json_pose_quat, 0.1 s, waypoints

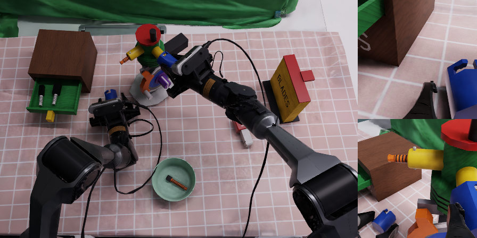R 440 15 211, 63 70 -33, 75 -67 0, 35. L 425 194 22, 90 27 -34, 29 -96 0, 59. Camera 10 -3 912, 37 -1 -93, 1 -100 1
{"right": {"position": [0.440, 0.015, 0.211], "rotation": [0.236, -0.746, -0.333, -0.526], "gripper": 0.035}, "left": {"position": [0.425, 0.194, 0.022], "rotation": [0.083, -0.811, -0.119, -0.566], "gripper": 0.059}}

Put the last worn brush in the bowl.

{"right": {"position": [0.441, 0.013, 0.212], "rotation": [0.233, -0.749, -0.330, -0.525], "gripper": 0.000}, "left": {"position": [0.393, 0.186, 0.040], "rotation": [0.082, -0.812, -0.118, -0.565], "gripper": 0.060}}
